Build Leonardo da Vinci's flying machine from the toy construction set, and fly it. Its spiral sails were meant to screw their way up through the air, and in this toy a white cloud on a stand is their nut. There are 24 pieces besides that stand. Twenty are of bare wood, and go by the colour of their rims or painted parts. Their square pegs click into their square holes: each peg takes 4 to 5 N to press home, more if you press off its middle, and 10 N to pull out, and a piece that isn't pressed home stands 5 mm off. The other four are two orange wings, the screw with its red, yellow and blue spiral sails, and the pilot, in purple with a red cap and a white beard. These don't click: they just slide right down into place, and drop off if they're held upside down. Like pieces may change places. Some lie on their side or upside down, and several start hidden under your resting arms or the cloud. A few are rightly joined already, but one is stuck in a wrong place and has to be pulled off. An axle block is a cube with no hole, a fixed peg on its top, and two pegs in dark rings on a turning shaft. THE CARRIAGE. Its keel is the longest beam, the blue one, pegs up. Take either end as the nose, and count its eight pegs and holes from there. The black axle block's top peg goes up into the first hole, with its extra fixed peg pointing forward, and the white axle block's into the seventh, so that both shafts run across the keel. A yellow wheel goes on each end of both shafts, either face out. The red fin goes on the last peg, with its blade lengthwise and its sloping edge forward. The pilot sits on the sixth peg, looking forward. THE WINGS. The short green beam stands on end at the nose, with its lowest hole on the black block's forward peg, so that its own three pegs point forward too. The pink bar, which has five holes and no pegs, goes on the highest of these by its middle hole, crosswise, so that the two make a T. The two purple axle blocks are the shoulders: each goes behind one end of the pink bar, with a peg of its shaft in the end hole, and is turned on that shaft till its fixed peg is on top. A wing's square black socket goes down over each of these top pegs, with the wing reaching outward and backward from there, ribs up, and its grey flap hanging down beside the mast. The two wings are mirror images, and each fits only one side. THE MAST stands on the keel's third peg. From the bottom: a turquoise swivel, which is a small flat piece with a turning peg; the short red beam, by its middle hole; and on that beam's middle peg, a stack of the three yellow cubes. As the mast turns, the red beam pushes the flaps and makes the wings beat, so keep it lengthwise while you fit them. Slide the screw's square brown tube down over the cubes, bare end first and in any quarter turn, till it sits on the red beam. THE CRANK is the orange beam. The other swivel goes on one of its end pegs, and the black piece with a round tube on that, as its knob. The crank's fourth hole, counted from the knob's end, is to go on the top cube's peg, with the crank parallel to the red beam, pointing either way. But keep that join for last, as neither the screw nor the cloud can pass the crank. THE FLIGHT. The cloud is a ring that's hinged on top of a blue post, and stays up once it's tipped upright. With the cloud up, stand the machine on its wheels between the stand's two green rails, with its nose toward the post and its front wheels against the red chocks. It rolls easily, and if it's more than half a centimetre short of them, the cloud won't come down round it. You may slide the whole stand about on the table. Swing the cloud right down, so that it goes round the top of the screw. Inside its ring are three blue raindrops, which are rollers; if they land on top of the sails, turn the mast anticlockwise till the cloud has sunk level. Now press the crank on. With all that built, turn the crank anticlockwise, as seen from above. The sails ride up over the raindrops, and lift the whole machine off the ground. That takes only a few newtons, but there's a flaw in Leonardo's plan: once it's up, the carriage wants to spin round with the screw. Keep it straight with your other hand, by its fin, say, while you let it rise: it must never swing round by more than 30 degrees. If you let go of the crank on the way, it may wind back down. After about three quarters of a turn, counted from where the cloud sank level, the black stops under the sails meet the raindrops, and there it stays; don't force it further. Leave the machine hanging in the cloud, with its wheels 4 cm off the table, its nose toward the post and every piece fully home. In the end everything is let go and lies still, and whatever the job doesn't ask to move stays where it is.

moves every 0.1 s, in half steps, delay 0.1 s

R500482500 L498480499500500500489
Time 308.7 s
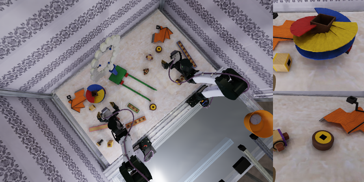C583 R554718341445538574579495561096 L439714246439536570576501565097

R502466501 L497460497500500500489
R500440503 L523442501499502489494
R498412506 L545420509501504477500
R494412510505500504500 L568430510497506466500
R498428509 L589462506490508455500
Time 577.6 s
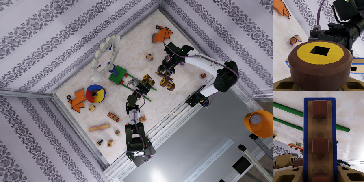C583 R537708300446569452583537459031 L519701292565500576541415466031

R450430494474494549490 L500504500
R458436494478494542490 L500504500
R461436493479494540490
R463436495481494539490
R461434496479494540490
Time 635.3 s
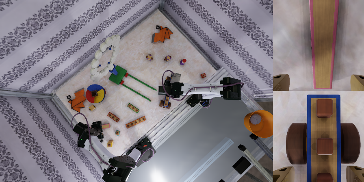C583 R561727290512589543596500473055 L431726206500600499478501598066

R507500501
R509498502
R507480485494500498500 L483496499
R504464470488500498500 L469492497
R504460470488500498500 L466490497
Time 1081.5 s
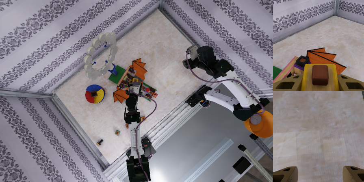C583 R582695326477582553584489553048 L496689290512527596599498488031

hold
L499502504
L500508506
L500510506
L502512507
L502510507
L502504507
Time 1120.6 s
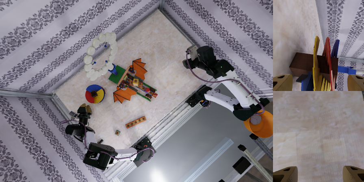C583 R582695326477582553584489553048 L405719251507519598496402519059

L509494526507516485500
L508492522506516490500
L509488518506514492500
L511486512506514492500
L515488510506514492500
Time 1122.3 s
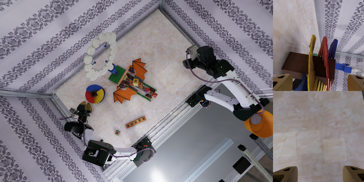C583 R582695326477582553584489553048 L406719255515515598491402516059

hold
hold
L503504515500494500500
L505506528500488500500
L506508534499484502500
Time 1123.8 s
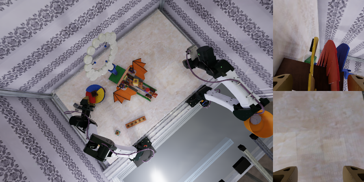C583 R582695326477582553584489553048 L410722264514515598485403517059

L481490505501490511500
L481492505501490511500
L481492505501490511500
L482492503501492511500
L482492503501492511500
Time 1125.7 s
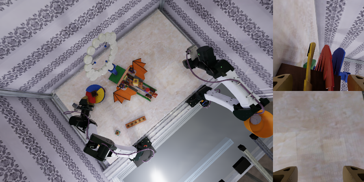C583 R582695326477582553584489553048 L408721265510515598487402516059

L494498500
L496498499
hold
L497498500500498503460
L497498500500498503460
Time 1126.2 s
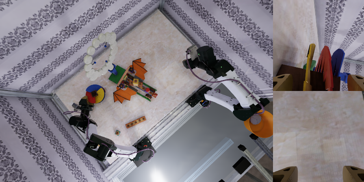C583 R582695326477582553584489553048 L408721265510515598488402516050

L497498500500498503460
L497498500500498503474
L497498500500498503475
L498498499500498503475
L498480499
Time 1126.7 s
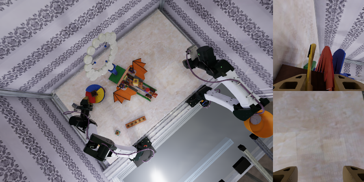C583 R582695326477582553584489553048 L407721265509515598488402516026

L500462497
L518434481500498503490
L535406467499494502490
L563374462
L579358465
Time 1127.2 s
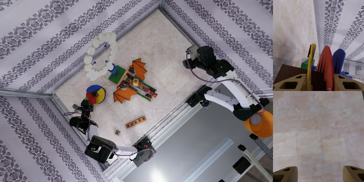C583 R582695326477582553584489553048 L412714262507516598487402517026

L588366472503500503490
L596384476
L604402485496504492490
L608408489495506491490
L610410493495508491490
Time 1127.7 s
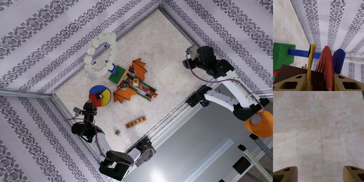C583 R582695326477582553584489553048 L429689259509513599493401514026

L613414496493510489490
L615424500492512488490
L615430506492514488490
L616434514492518488490
L617432520492520488490
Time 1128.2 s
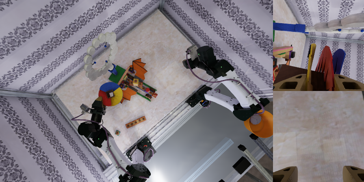C583 R582695326477582553584489553048 L451672263520513597494401515026

L603434524494520492490
L587434524497518495490
L579440522498516496490
L573450528498516496490
L573456535498518496490
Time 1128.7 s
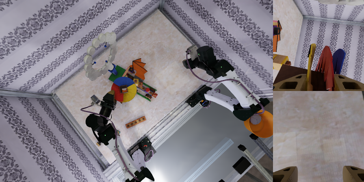C583 R582695326477582553584489553048 L468664270534515593494402518026

L570460541500518497490
L554482551497516497490
L539504553494512495490
L527512549494508495490
L515506528495504496490
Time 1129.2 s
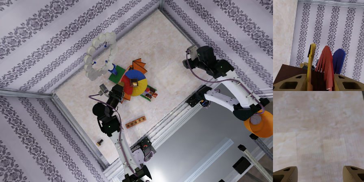C583 R582695326477582553584489553048 L481661280547514587496402518026

L509498523
L503490521
L502492525504502501490
L502490520
L501490514506500502490
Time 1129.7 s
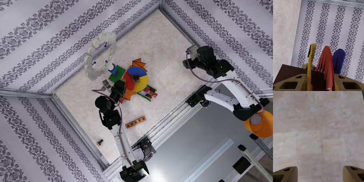C583 R582695326477582553584489553048 L482665286549516586494403522026

L501488508507500501490
L502490507509500502490
L500494506506500502490
L502500504
L503506500
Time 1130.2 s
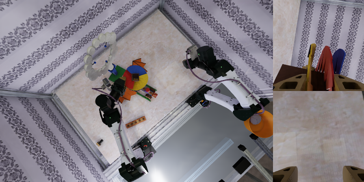C583 R582695326477582553584489553048 L482666288549515586495402520026

L503504500
L503504497
L503506497
L503508497
L503508497
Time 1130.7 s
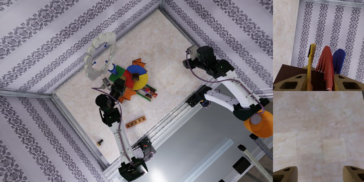C583 R582695326477582553584489553048 L482666288549514586496402519026

L503508497
L503508497
L503508497
L504508495
L504506495
L503502497
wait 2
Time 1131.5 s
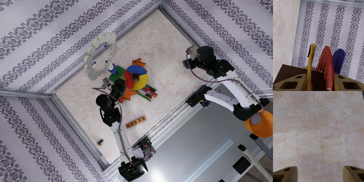C583 R582695326477582553584489553048 L482667288549515586495402520026

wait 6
L501496498
L501496498
L501496498
L501496498
L500496497
L500494497
L501494498
L500494497
L500494497
L501494498
L500494497
L500494497
L500494497
L500494497
L501494498
L500494497
L501494498
L500494497
L500494497
L500494497
L500494497
L501494498
L501494498
L501494498
L500494497
L501494498
L501494498
L501496498
L501494498
L501494498
L501494498
L501494498
L500494497
L500496497
L501496498
L501496498
L500496497
L501496498
L501494498
L501496498
L501494498
L501496498
L501496498
L501496498
L497504503502506501490
L496510505500510503490
L495514506500512503490
L495518509502516504490
L497524513499518504490
L494526513499518504490
L494526510499516504490
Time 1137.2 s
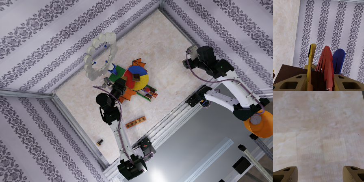C583 R582695326477582553584489553048 L483668289552515584498402519026

L495528506497514503490
L492524504497510500490
L492520504497508500490
L489516504497506500490
L489516504497506500490
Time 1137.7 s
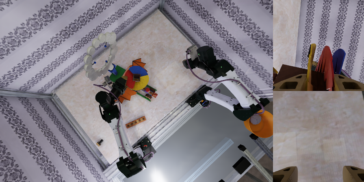C583 R582695326477582553584489553048 L484670290555515582500402519026

L489516504497506500490
L489516504497506500490
L489516504497506500490
L489516504497506497490
L489516504497506497490
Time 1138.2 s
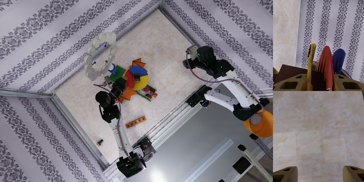C583 R582695326477582553584489553048 L484670290556515582500402518026

L489516504497506497490
L489516504496506499490
L489516504496506499490
L488516505496506499490
L488516505497506497490
L488516505
L489516504
L488514505
L488514505
L488514505
L488514505
L488514505
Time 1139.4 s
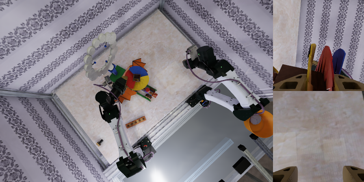C583 R582695326477582553584489553048 L483670290556515581500402519026

L490514502
L496508499
hold
hold
hold
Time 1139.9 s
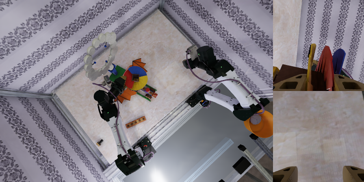C583 R582695326477582553584489553048 L482672290558515580499402519026

hold
hold
hold
hold
hold
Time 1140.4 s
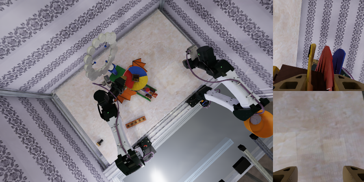C583 R582695326477582553584489553048 L482672290558516580500402519026

L507504501
L513506500
L513510500
L512512502
L508514499
L507518501
L507518501
L508520499
L508524499
L508526499
L507528501
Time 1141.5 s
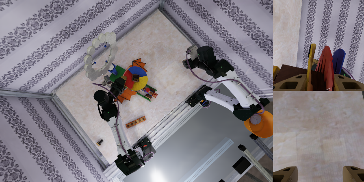C583 R582695326477582553584489553048 L482673290558516580500402519026

L507530501
L507532501
L507534501
L507526501
L508520499
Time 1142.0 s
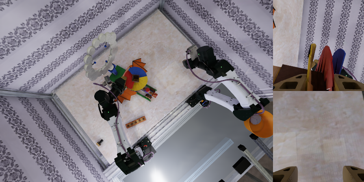C583 R582695326477582553584489553048 L482675290558516580500402520026

L508522499
L508522499
L508522499
L508522499
L508522499
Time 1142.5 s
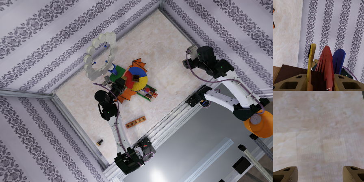C583 R582695326477582553584489553048 L482675290558515580500402518026

L506518500
L503514500
L503516500
L503516500
L504516501
L504514501
L504516501
L504516501
L504514501
L504514501
L503514500
L503514500
L504514501
L504514501
L504516501
L503514500
L504514501
L504516501
L504516501
L503514500
L503514500
L504514501
L506516500
L504514501
L503514500
L503514500
L504514501
L506514500
L504514501
L503514500
L503514500
L504514501
L506514500
L504518498497486500490
L502522494497474500490
L501530496497474500490
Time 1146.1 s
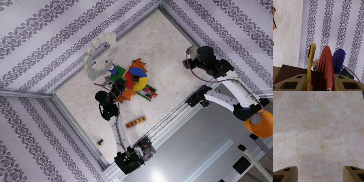C583 R582695326477582553584489553048 L482678290557516581500402519026

L500516497502482501490
L501508498504488501490
L500514497504490501490
L498524499502490501490
L500536500500492500490
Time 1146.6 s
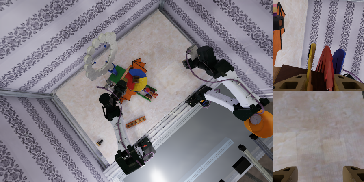C583 R582695326477582553584489553048 L483683289552515584499402518026

L500546500497492500490
L497558500494492498490
L497570500491492498490
L496582502490492499490
L497594503488492498490
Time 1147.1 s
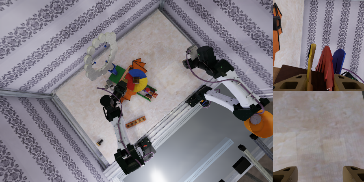C583 R582695326477582553584489553048 L483683288553511584500401513026

L497604503486492498490
L497612503480490499490
L499620504477488499490
L499628504473486498490
L499634504470484498490
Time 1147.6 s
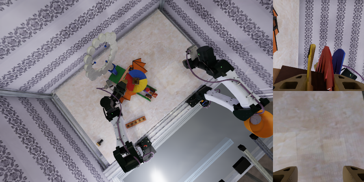C583 R582695326477582553584489553048 L482683288555506583499400508026

L499640504467484499490
L499644504464484499490
L499644504463484498490
L499644504463484498490
L499644504463484498490
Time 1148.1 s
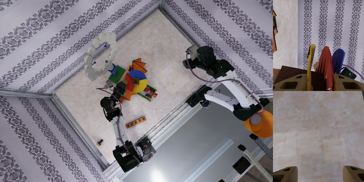C583 R582695326477582553584489553048 L482683288555505583499400507026

L499644504464484499490
L499642504464484499490
L499642504464484499490
L499644504463484498490
L499642504463484498490
L499642504464484499490
L499642504464484499490
L499644504463484498490
L499644504463484498490
L499642504464482499490
L499644504463482498490
L499642504463484498490
L499644504463484498490
L499644504463484498490
L499644504463484498490
L499642504463484498490
L499642504463484498490
L499642504463484498490
L499642504463482498490
L500500500500500500490
hold
L500504500
L502506501
L502536507490494499490
L503592513477488499490
L503622513469484500490
L499620510469484500490
L499618510470484501490
L501618508470484501490
L499618510472484500490
L499618510470484501490
L499618510470484501490
L501618508469484500490
L501618508469484500490
L501618508470484501490
L499570507472472500490
L500522503474460499490
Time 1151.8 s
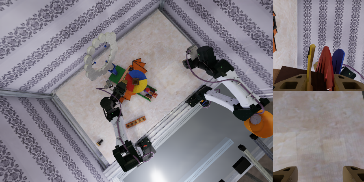C583 R582695326477582553584489553048 L482683287555505583499400506026

L499536504474460499490
L500552503479470500490
L499562502484480500490
L499574502486484501490
L499586502484484500490
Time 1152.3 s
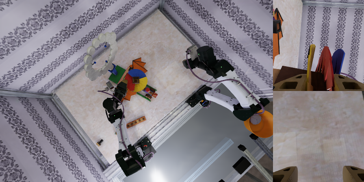C583 R582695326477582553584489553048 L482683287546509588498401511026

L497598503483484499490
L497614503478484498490
L496632505473484498490
L496642505469484497490
L497652503463484498490
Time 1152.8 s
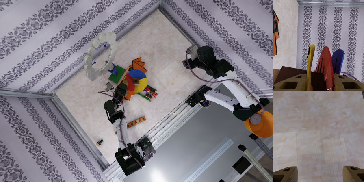C583 R582695326477582553584489553048 L482683287545504589498400505026

L499650502461484496490
L503650500459484497490
L503650500457486495490
L504650501457486495490
L504650501457486495490
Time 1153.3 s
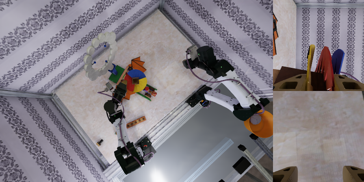C583 R582695326477582553584489553048 L481683287545502589499400503026

L504650501457486495490
L504650501457486495490
L504650501457486495490
L504650501457486495490
L504650501457486495490
L504650501457486495490
L504650501457486495490
L504650501457486495490
L500500500500500500490
hold
L500506500
L502506501
L503538505488496498490
L505596509474488497490
L506628508466486497490
L505626507466486497490
L505624507466486497490
L505624507466486497490
L505624507466486497490
L505624507466486497490
L505624507466486497490
L505624507466486497490
L505624507466486497490
L505624507466486497490
L498574509473482495490
L491526511477478494490
L491538511477478494490
L495552509480482493490
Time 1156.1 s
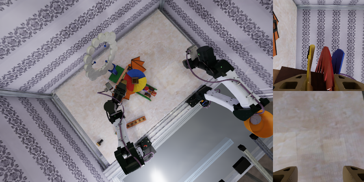C583 R582695326477582553584489553048 L481683287543503590498400505026

L498564509483486496490
L499576507483486496490
L499586507483486496490
L499598507483486496490
L498622506477486494490
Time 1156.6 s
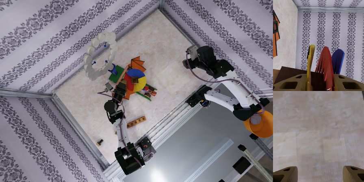C583 R582695326477582553584489553048 L481683287542503591497400504026

L498648506470486493490
L500646506468486494490
L502656504461486496490
L503656503460486498490
L503654503460486498490
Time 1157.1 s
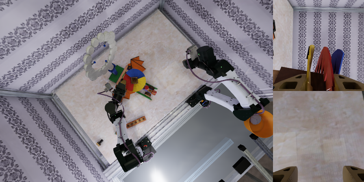C583 R582695326477582553584489553048 L480683288542498591495400500026

L503654503460486498490
L503654503457486498490
L503656503457486498490
L503656503457486498490
L503656503457486498490
L503654503457486498490
L503656503457486498490
L503656503457486498490
L503654503457486498490
L503656503457486498490
L503656503457486498490
L500500500500500500490
hold
L500504500
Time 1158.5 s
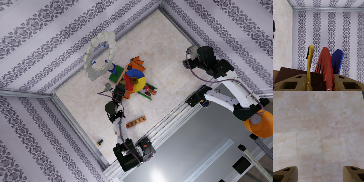C583 R582695326477582553584489553048 L480683287542497591495400499027

L500506503
L503506503
L502538507490496499490
L504598511476488501490
L504630511467484501490
L505628509469486500490
L504628508469486500490
L504626508469486500490
L504626508467486501490
L504626508467486501490
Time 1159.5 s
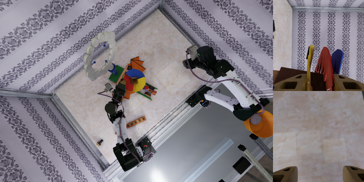C583 R582695326477582553584489553048 L480683287542497591495400499027

L504626508467486501490
L504626508467486501490
L504626508467486501490
L504626508467486501490
L493638512465478507490
L481650513461472512490
L481650513461472512490
L484648513461472512490
L484648513461472512490
L483650511461472512490
L483648511461472512490
L484648513461472512490
L484648513461472512490
L483648511461472512490
L483648511461472512490
L484648513461472512490
L483648511461472512490
L483648511461472512490
L484648513461474512490
L500500500500500500490
hold
L500504500
L500506503
L500506503
L502504501
L502502501500500500490
L502500501
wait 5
L500498506494506500490
L499496510490510502490
L501494514486516504490
L501494514485518503490
L501494511485518503490
